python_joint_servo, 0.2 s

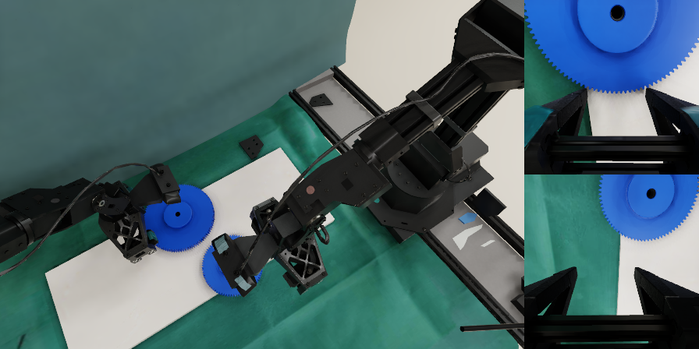R joints 0 -3 33 0 51 0, -4 -135 99, 0 14 -99, 100 1 0, 56. L joints 28 24 9 -5 51 32, 198 62 34, -1 -12 -99, -100 2 1, 56. Camera -116 -33 699, 40 -24 -88, -52 -86 0
right.servo_j([0.005, -0.047, 0.583, 0.002, 0.891, -0.006])
right.gripper.move(0.056)
left.servo_j([0.489, 0.418, 0.153, -0.096, 0.889, 0.559])
left.gripper.move(0.056)

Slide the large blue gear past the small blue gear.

left.servo_j([0.443, 0.511, -0.009, -0.092, 0.948, 0.514])
